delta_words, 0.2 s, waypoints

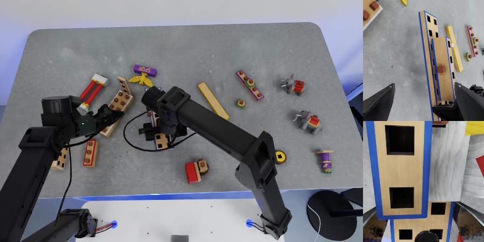R -66 750 273, -21 98 -6, 95 22 23, 63. L -213 664 307, 59 63 51, 70 -71 6, 67. Camera 847, 0 91 41, 100 0 0

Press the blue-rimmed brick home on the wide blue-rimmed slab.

R left 6 up 35 away 4 tipaway 3 ccw 9 tipleft 8 close 41 L right 19 up 7 away 8 tipnear 1 cw 1 tipright 11 open 1
